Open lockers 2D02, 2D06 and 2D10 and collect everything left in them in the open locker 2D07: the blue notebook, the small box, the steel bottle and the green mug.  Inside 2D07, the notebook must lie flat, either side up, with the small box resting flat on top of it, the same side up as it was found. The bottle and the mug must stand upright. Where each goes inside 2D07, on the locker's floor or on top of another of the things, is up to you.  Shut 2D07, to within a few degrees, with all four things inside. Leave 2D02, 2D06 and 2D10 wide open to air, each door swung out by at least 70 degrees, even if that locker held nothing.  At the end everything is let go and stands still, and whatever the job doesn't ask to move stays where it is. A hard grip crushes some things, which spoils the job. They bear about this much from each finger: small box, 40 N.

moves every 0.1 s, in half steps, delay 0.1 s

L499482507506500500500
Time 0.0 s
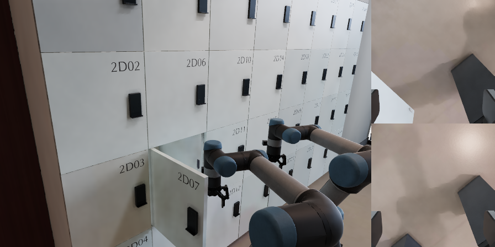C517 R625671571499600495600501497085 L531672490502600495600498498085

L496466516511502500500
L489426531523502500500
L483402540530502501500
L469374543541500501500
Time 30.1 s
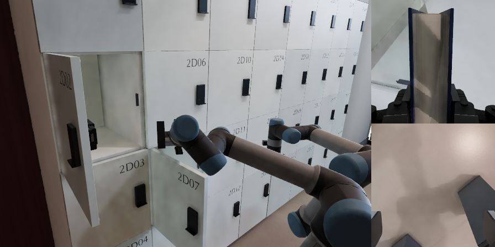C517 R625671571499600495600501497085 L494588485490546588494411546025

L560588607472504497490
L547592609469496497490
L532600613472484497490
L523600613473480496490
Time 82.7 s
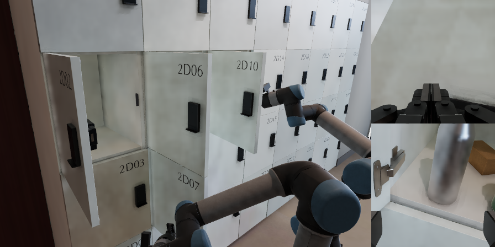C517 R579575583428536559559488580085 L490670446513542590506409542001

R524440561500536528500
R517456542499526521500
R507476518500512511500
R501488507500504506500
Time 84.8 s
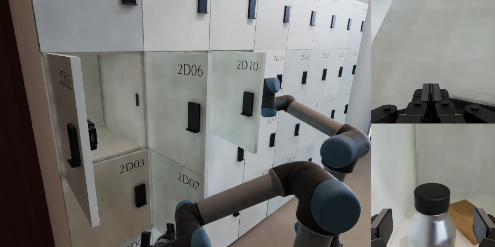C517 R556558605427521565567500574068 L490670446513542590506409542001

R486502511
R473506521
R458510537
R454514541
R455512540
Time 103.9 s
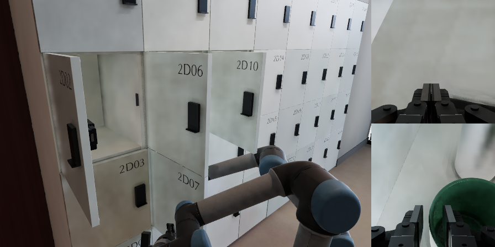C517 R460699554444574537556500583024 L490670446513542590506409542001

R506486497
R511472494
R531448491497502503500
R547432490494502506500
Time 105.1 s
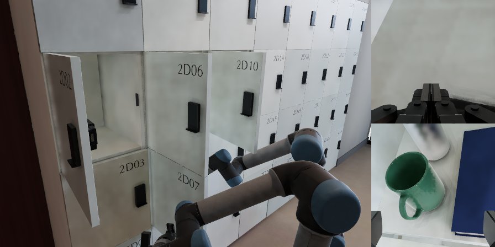C517 R502678559428566523558538572085 L490670446513542590506409542001

R630424544480512514500
R626420549485512510500
R619414553492514503500
R615410557496514499500
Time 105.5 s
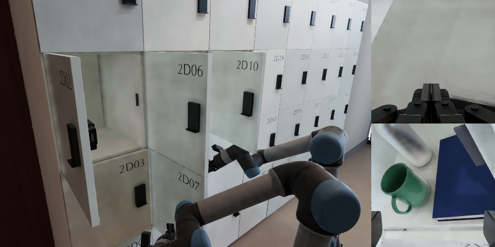C517 R525665567424562521559551562085 L490670446513542590506409542001

R605402559503514494500
R601400560507512490500
R594392562514510486500
R589384563515510482500
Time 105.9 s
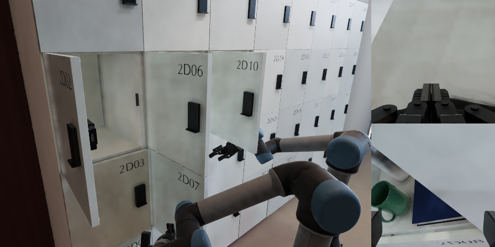C517 R544649577429565527566547558085 L490670446513542590506409542001

R580378565520510480500
R574374565520508480500
R563378567520506483500
R553382569520504486500
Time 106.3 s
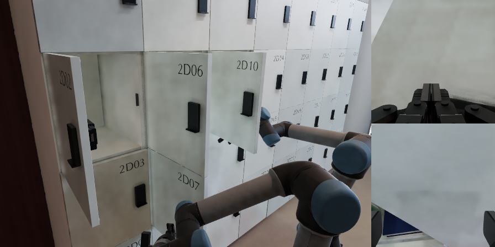C517 R558629589440570538574532558085 L490670446513542590506409542001

R536390575521500487500
R525396580523498489500
R508408592523494494500
R495418599523492500500
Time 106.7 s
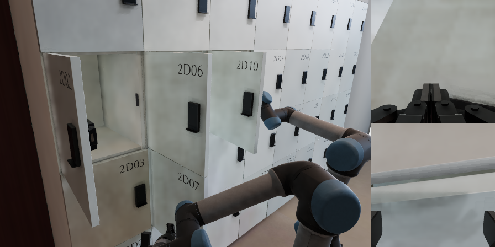C517 R564610603445569547576519562085 L490670446513542590506409542001

R478430610524488504500
R470434616524486507500
R458442625527482510500
R453444630528480511500
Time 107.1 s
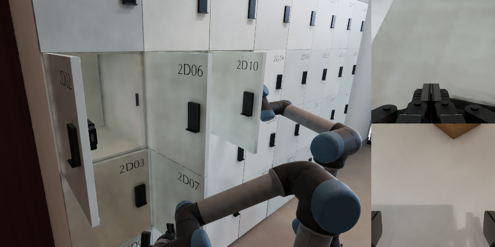C517 R559598622440561552571511570085 L490670446513542590506409542001

R451452626530480513500
R453454619527482513500
R465466589521486510500
R474472567516490507500
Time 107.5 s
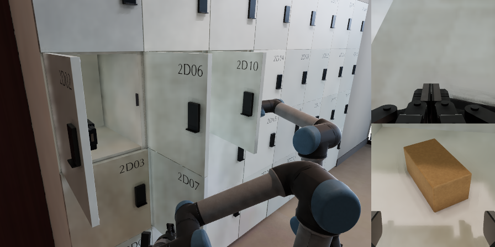C517 R550591644429547553561503579085 L490670446513542590506409542001

R490486533509496503500
R497490514
R503494500
R503494500
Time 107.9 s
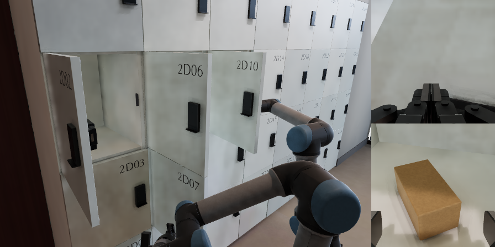C517 R548589650427543553559500581085 L490670446513542590506409542001

R503494500
R503494500
R501494499
R501494499
R501496499
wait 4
R489510509
R477522517
R458540529
R448552536
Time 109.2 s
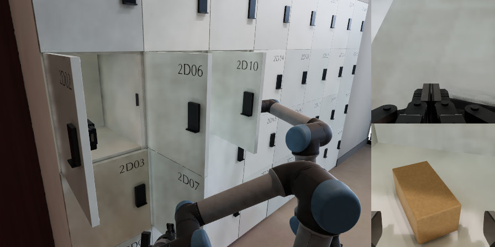C517 R546590652427543553559500581085 L490670446513542590506409542001

R445552536
R454548530
R462538524
R468534521
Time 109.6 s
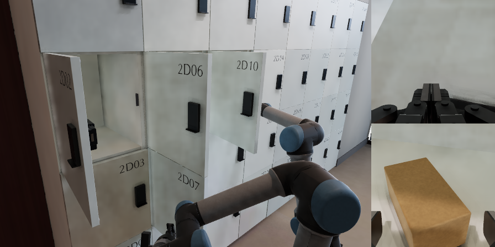C517 R538598658427542553559500581085 L490670446513542590506409542001

R473528519
R477526514
R482518502
R482512490
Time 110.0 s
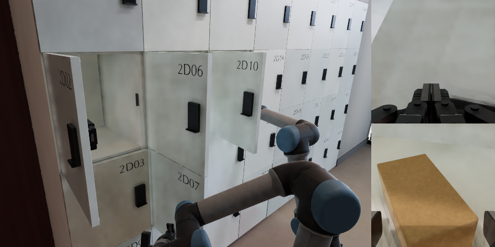C517 R534602661427542553559500581085 L490670446513542590506409542001

R483508477
R486506472
R487504465
R487504465
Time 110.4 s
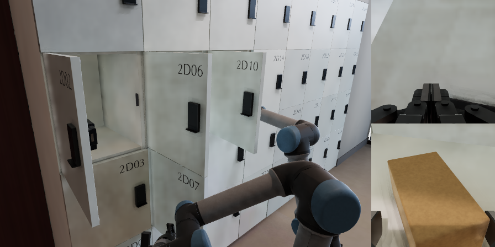C517 R531602657427543553559500581085 L490670446513542590506409542001

R490504470
R493504479
R500504494
R506506506
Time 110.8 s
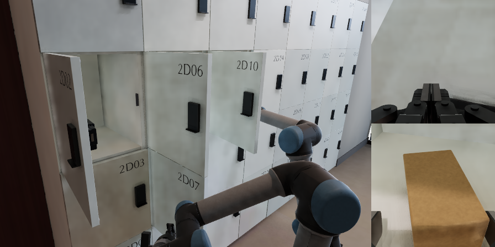C517 R530602653427543553559500581085 L490670446513542590506409542001

R507506507
R503506503
R499506499
R497504500
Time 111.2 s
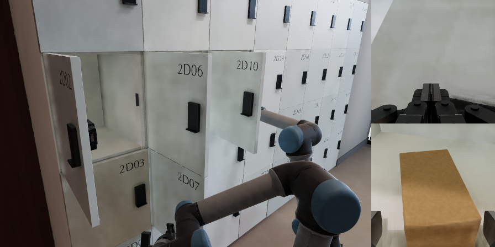C517 R531602654427542553559500581085 L490670446513542590506409542001

R497506500
R499504499
R499504499
R500502500
hold
R499502501500496500493
R499500504499492499493
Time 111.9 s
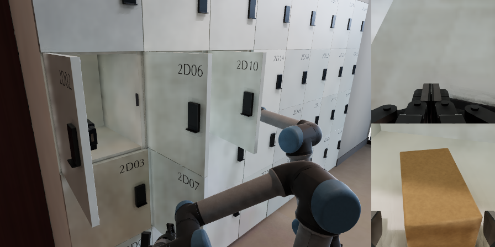C517 R531603653427543553559500581085 L490670446513542590506409542001

R497500506499488496493
R499498507497486494500
R500498508497486494500
R500496511496486496500
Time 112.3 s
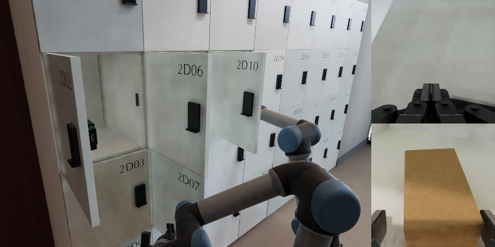C517 R531603654424545547552500585078 L490670446513542590506409542001

R499498510497488494500
R500498508497488494500
R500500506500494497488
R501498507500498500488
